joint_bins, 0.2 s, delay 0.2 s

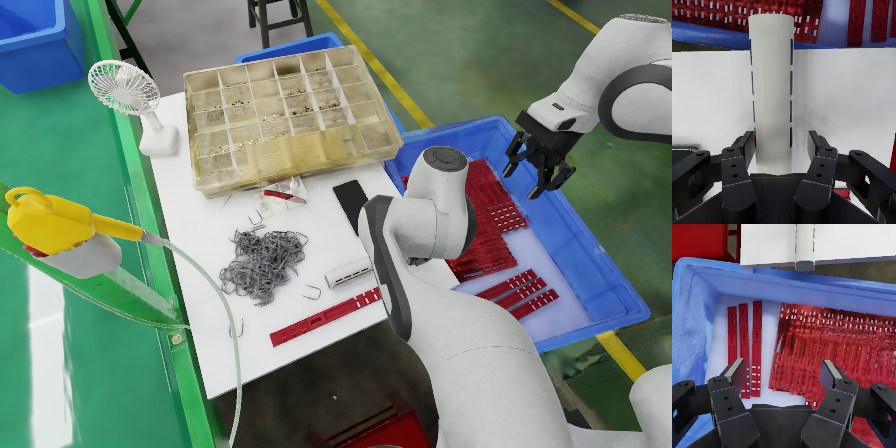R joints -97 71 90 -114 -56 94 -121, 484 -505 162, -14 26 -96, 99 0 -14, 66. L joints 100 -69 -129 -70 -53 114 18, 490 -248 28, -1 2 -100, -100 0 1, 49. Camera 232 49 774, 46 -20 -87, -40 -92 0

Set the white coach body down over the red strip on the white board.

128 128 128 128 128 128 128 198 128 128 129 129 128 127 127 0
